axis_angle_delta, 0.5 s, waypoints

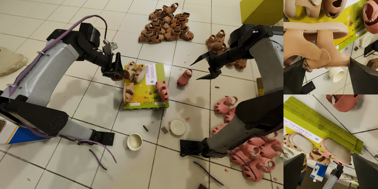R 414 -257 175, 15 42 -90, -78 -50 -36, 85. L 344 173 197, 16 -55 -82, -12 -83 54, 71. Camera 93 8 612, 34 7 -94, 9 -100 -4

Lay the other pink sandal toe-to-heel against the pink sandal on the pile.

right position: 2.8 -5.1 -1.9; rotation: 0.33 0.39 -0.86 43.1; gripper: 8.6
left position: -6.3 -5.7 1.0; rotation: 0.02 -0.58 -0.81 47.7; gripper: 6.4
